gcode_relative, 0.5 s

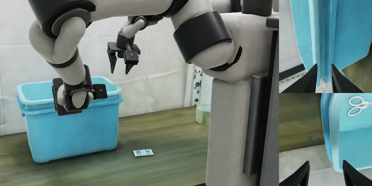R 517 6 262, 27 5 -96, 29 95 13, 49. L 434 255 218, 86 -19 -48, -47 10 -88, 21. Camera -472 627 539, 78 -56 -29, -58 -81 0

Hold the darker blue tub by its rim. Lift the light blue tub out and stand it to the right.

T1 G91 G1 X6.7 Y6.4 Z-0.3 A0.1 B-0.4 C2.7 S49.7
T2 G91 G1 X0.3 Y-0.4 Z-10.0 A-0.5 B-2.1 C-0.3 S22.0
